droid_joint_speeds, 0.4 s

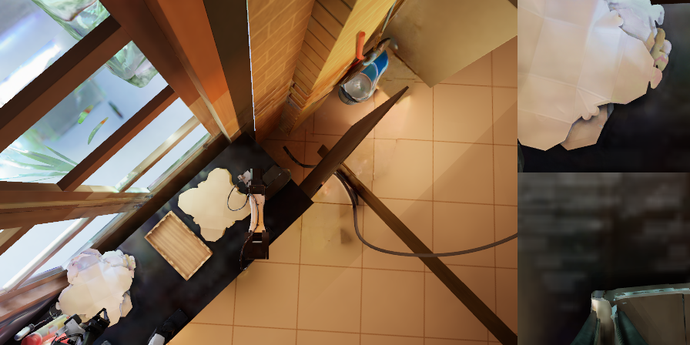R joints -43 95 57 -46 -3 -43, 227 -506 35, 12 -4 -99, 0 -100 4, 9. L joints 12 77 97 -84 7 12, 273 352 293, 44 -2 -90, -2 -100 2, 98. Camera 188 -496 1382, 6 -6 -100, -68 -73 0

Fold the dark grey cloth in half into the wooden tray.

[-0.05, -0.25, 0.62, -0.63, -0.14, -0.47, 1.00, 0.00, 0.00, 0.00, 0.00, 0.00, 0.00, 0.00]
